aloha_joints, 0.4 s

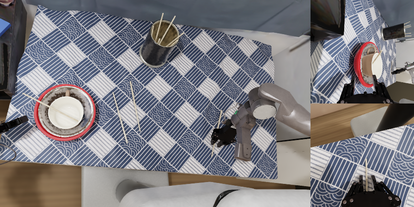R joints 96 70 -131 -111 -2 -36 66, 196 -277 18, -40 15 -90, 35 94 0, 20. L joints 69 61 -47 -99 -93 52 -39, 282 388 95, 48 -70 -53, 5 -58 81, 43. Camera 152 181 840, 23 -26 -94, -6 -97 25
[1.199, 1.063, -0.829, -1.736, -1.617, 0.914, -0.687, 0.61, 1.675, 1.228, -2.284, -1.931, -0.037, -0.636, 1.153, 0.29]

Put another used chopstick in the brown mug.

[1.199, 1.063, -0.829, -1.736, -1.617, 0.914, -0.687, 0.61, 1.656, 1.215, -2.287, -1.918, -0.055, -0.631, 1.130, 0.29]
